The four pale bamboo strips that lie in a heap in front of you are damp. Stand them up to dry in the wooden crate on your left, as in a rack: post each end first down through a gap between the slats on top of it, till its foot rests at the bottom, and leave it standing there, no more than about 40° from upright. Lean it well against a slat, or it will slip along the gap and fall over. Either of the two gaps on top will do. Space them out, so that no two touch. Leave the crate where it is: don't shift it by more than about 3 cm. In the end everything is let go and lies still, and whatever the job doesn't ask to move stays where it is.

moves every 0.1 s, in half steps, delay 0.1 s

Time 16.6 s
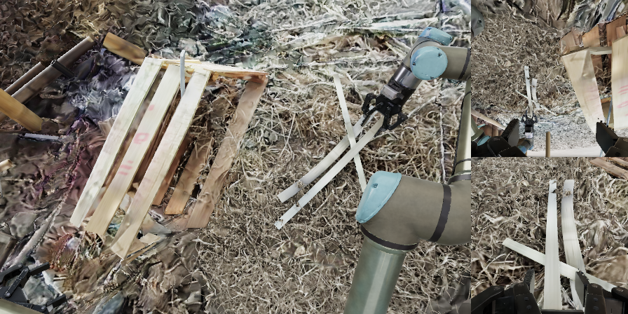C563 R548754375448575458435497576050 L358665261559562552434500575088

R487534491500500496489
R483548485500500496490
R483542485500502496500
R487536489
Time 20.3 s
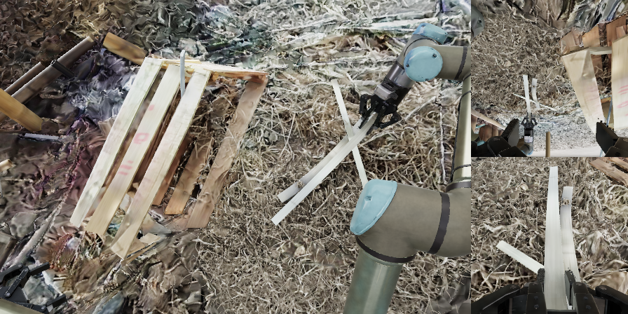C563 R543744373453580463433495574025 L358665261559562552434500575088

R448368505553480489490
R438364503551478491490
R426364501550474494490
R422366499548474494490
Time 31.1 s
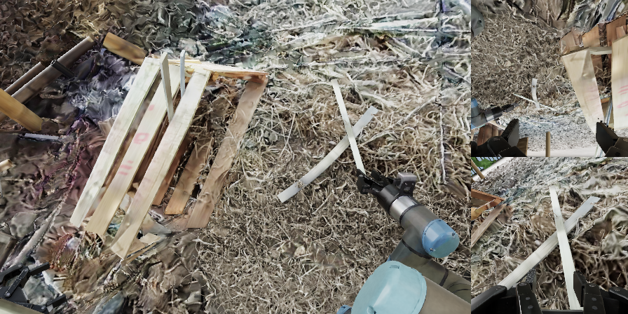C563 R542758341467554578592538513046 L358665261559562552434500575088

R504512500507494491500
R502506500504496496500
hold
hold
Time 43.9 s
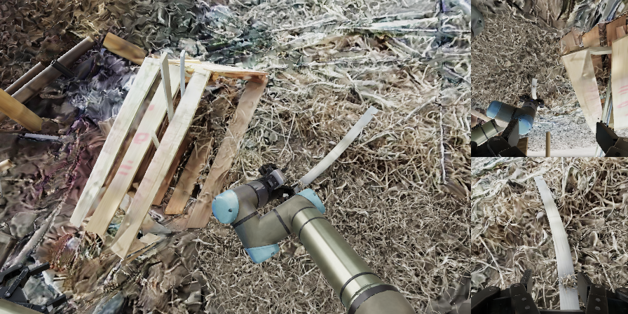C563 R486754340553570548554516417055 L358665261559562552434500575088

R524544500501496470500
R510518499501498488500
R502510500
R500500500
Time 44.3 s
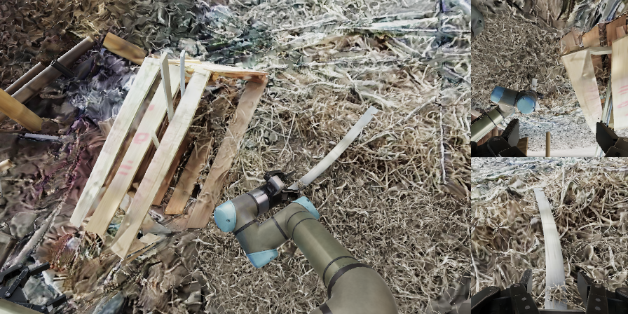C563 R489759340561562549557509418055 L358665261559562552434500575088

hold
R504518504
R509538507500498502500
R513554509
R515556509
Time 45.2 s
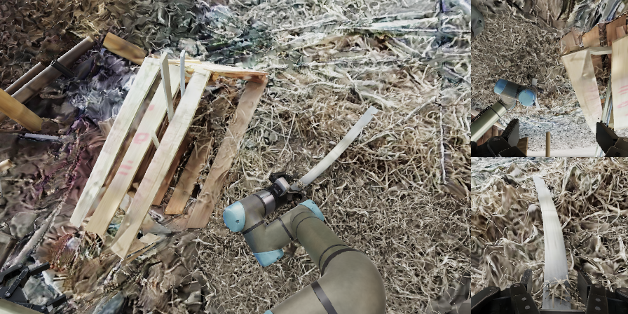C563 R492771342560563550558510419055 L358665261559562552434500575088

R502508500500500500460
R502504500500500500460
R500502498500500500468
R500502498500500500468
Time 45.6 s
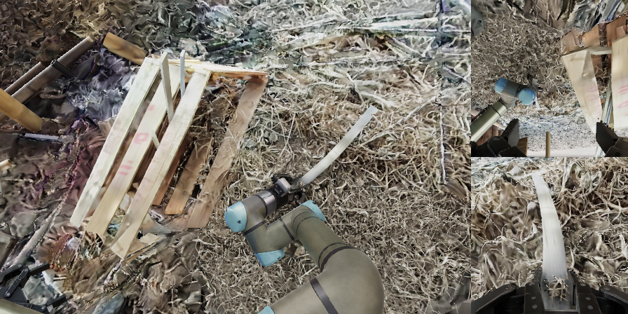C563 R492772342559563550558510419031 L358665261559562552434500575088

R500486498500500500468
R500468498
R500434498
R498412500
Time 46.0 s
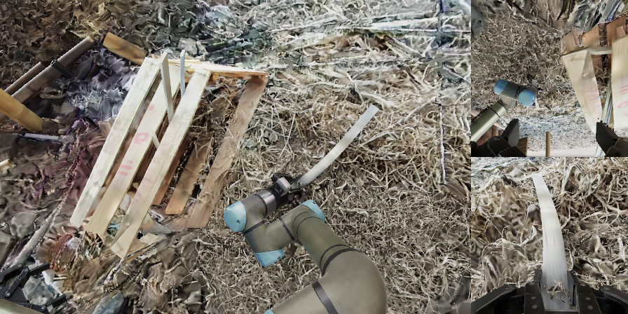C563 R492768342560563550558510419031 L358665261559562552434500575088

R498410500
R498424500
R500458500
R500480500
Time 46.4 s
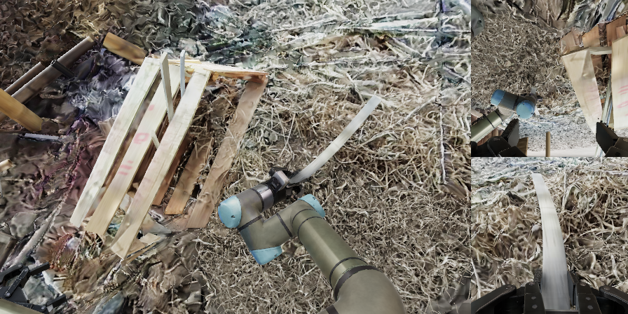C563 R492754342559563550558510419031 L358665261559562552434500575088

hold
hold
R494482501501496506490
R488466499501494512490
R474422496504486524490
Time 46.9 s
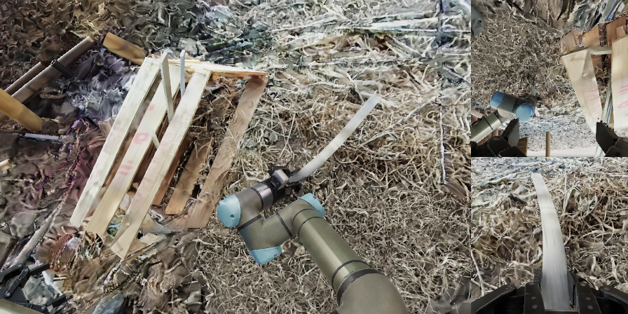C563 R491751342556565551559512420031 L358665261559562552434500575088

R461392493507484534490
R450364482510492545490
R443362471506502550490
R430366462499508558490
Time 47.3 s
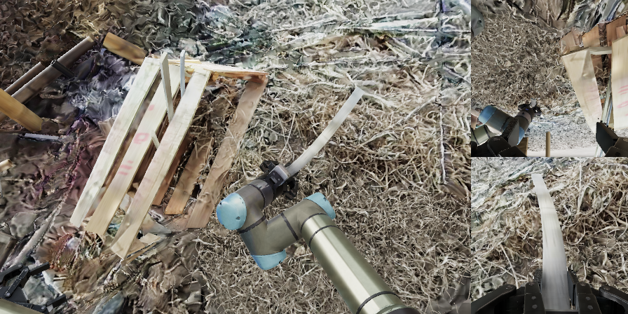C563 R484734340539572557559527424031 L358665261559562552434500575088

R422376461493506561490
R418386459484508566490
R420390457480510566490
R424386455476512564490
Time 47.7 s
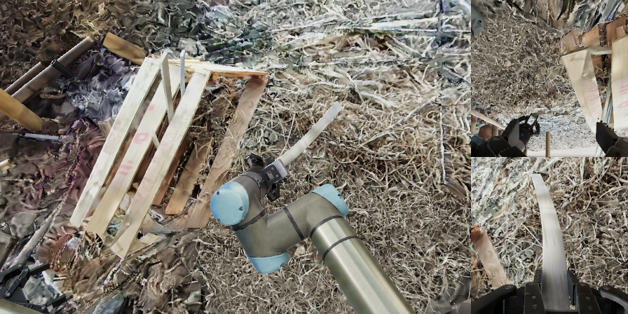C563 R468710332507587549539543419031 L358665261559562552434500575088

R426384452475514562490
R430372454481516554490
R432366456484516550490
R436358459493516539490
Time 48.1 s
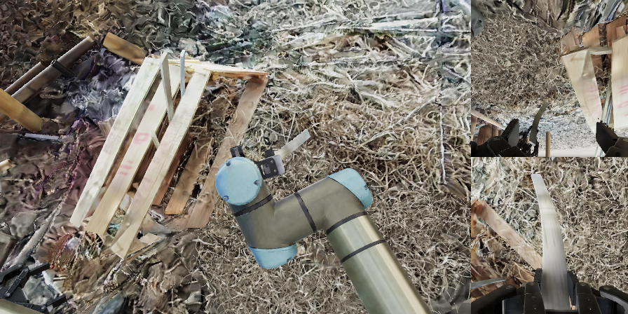C563 R455688324479590538517542411031 L358665261559562552434500575088

R438356459497516534490
R443354463500516528490
R443352463502516528490
R443354467504514526490
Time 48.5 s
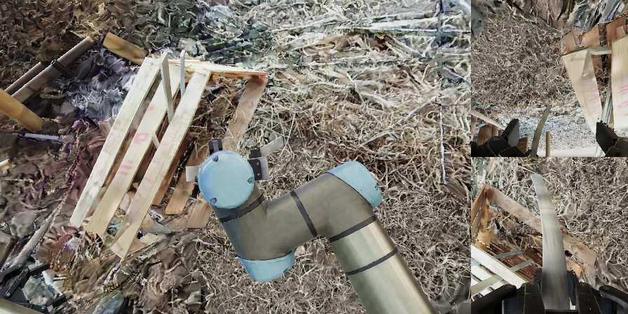C563 R446665318467586540502543410031 L358665261559562552434500575088

R441356467504514526490
R439356471504514526490
R437356471504516526490
R430360476502514528490
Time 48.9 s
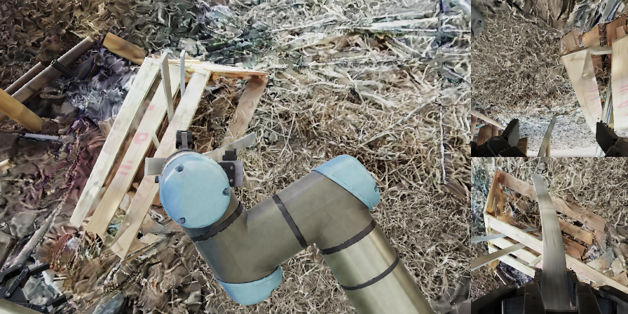C563 R434635312456577547485545412031 L358665261559562552434500575088

R424364479501514532490
R406376486495512539490
R395384489492514543490
R379424499478510548490
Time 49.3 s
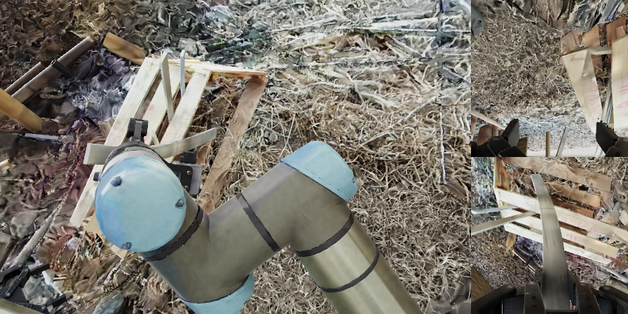C563 R418611309444566550468538413031 L358665261559562552434500575088

R374460505468506551490
R389504512464500543490
R409514512469498535490
R443520509478498522490
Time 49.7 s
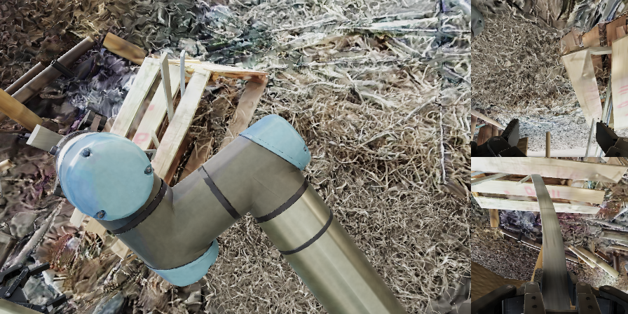C563 R398608310428557539460512409031 L358665261559562552434500575088

R461516508483500516490
R484510503491500507490
R492506503
hold
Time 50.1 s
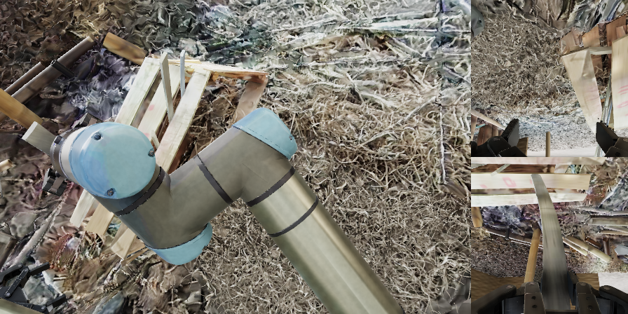C563 R394609311424555535460502408031 L358665261559562552434500575088

hold
hold
R499518506
R497532510
R495550516498498500490
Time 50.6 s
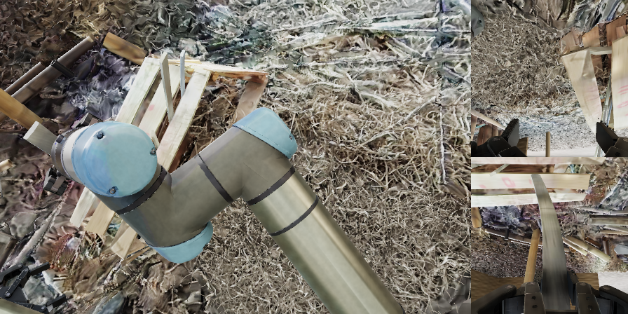C563 R393613312424555534460501408031 L358665261559562552434500575088

R497552516
R494560521498498500490
R492558519498498500490
R488564521496498502490
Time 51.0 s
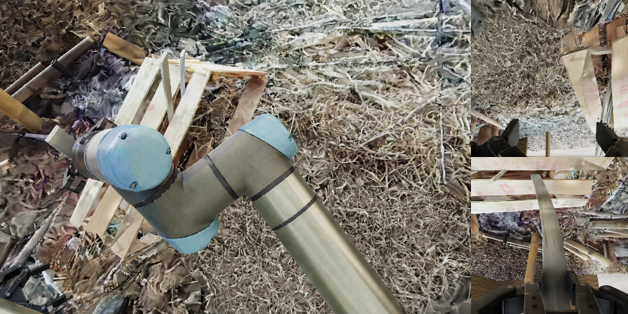C563 R392622315423555533461500408031 L358665261559562552434500575088

R486576527
R483598538494496503490
R482610544492496503490
R482626552488496505490
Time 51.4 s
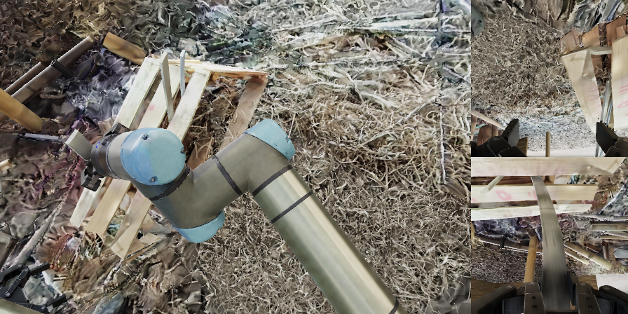C563 R389638321422555529463496407031 L358665261559562552434500575088

R483628554490496505490
R483632556489496507490
R481630556491496507490
R486634549493496509490
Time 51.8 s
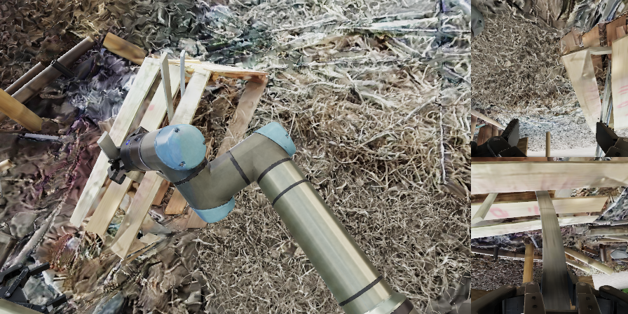C563 R386658330419554524465489407031 L358665261559562552434500575088

R492636545493496511490
R493626531497496510490
R490610525499498508490
R485582515
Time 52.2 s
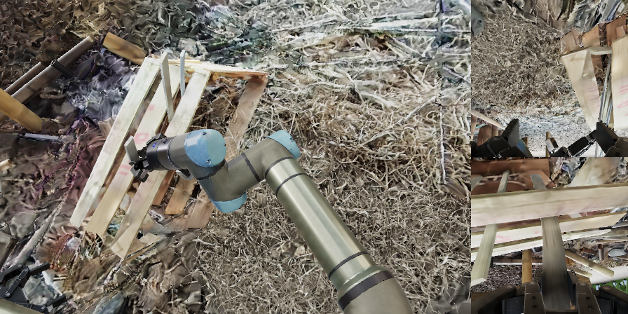C563 R384684337415549521468485406031 L358665261559562552434500575088

R487566511
R487544507
R488536503
R492522503
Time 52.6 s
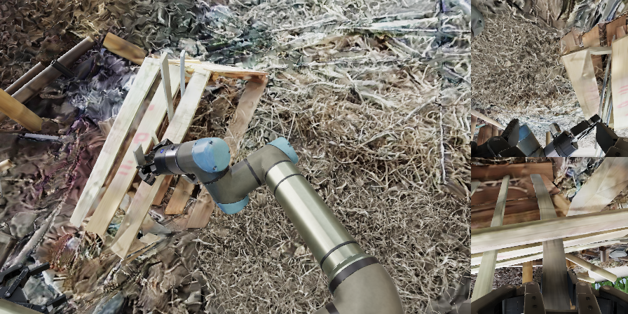C563 R382693339415549521468484407031 L358665261559562552434500575088

R494516501
R496512502498500502529
R496512500498500502529
R498508500500498500529
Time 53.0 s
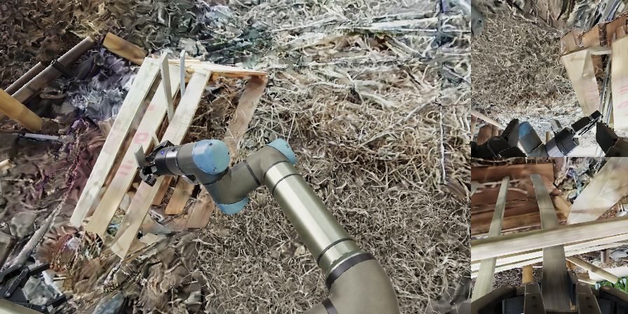C563 R381695340415548521468484407034 L358665261559562552434500575088

R500504500500500498522
R500502500500500498511
hold
hold
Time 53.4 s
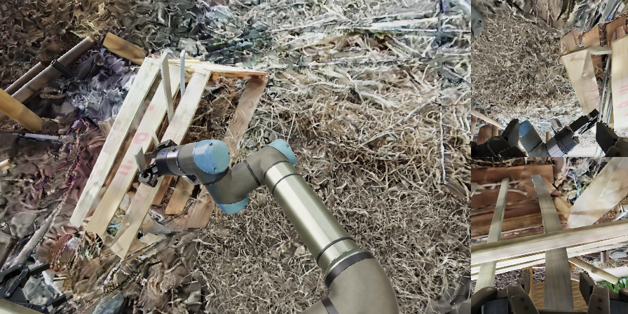C563 R381696340415549521468484407059 L358665261559562552434500575088

hold
R514490497
R530484493
R553470487
R565464484
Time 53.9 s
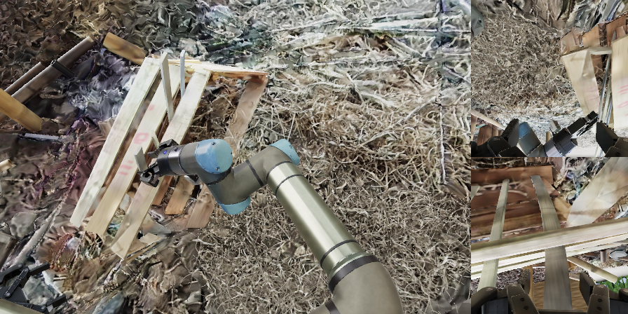C563 R385694339415549520468483407059 L358665261559562552434500575088

R579454481
R585452480
R571460484
R553472487
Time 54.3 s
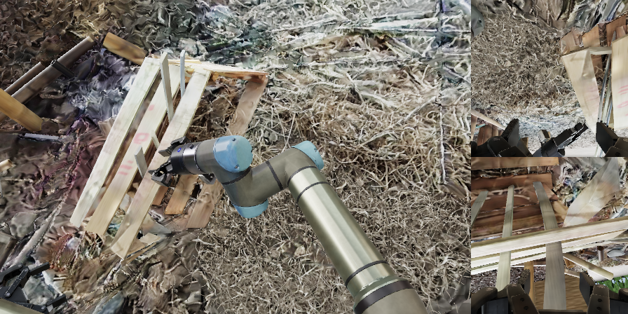C563 R399686335415549521468483407059 L358665261559562552434500575088

R526486494
R512494497
hold
hold
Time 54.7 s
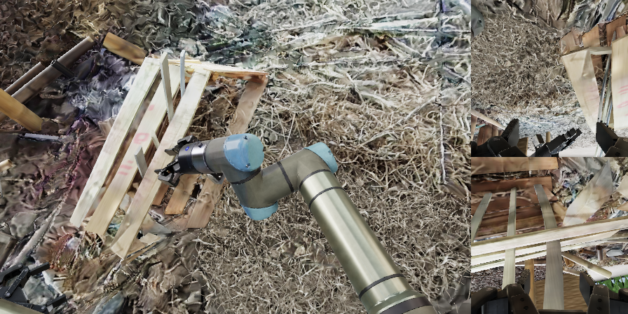C563 R403684334415549521468483407059 L358665261559562552434500575088

hold
hold
hold
hold
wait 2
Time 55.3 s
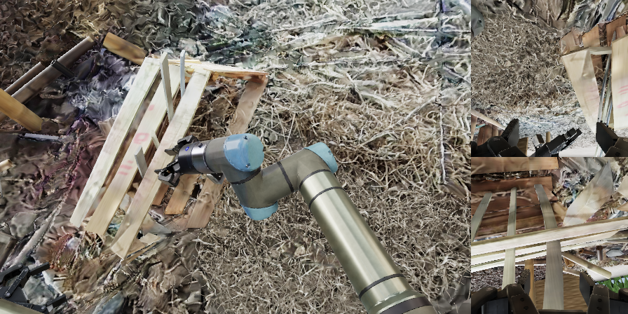C563 R403684334415549521468484407059 L358665261559562552434500575088

hold
hold
hold
hold
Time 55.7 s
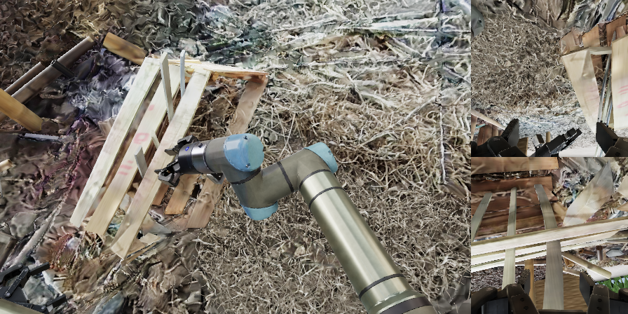C563 R403684334415549521468484407059 L358665261559562552434500575088

done
